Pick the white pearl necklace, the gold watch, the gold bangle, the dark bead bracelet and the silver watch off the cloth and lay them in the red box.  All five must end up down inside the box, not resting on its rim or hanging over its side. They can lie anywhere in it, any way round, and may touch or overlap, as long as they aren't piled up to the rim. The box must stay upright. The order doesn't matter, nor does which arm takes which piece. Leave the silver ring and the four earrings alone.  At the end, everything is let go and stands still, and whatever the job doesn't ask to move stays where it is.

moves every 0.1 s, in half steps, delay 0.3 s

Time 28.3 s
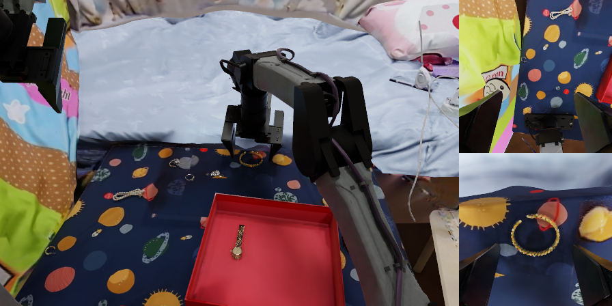C538 R512634420504594533599501485086 L427562357497586550600502502087

R511502515506504494500
R513502515506504494500
R511502515506504494500
R511502515508502493500
R511502513508502493500
R511504513506504494500
R511502513506504494500
R511500515506504494500
R511500515506504494500
R511500515506504494500
R511502513506504494500
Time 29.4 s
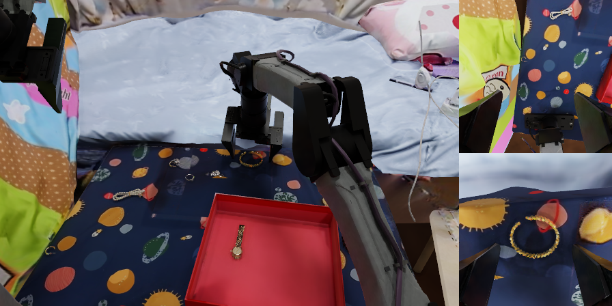C538 R512634420505594533599501485086 L427562357497586550600502502087

R511504511506504494500
R509506509504502494500
R509506509504502496500
R509506509504502496500
R507506510504502496500
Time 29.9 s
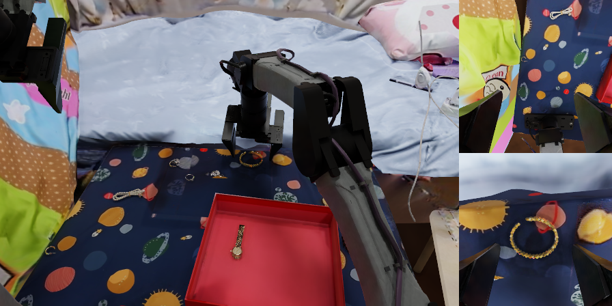C538 R512634421505594535599500485086 L427562357497586550600502502087

R507506508
R507506510
R507506510
R507512512
R507516514
R505520516
R505524518
R503528522
R504526524506502496500
R504524524506502498500
R504524524506502498500
R502526524506502498500
R502532526506502496500
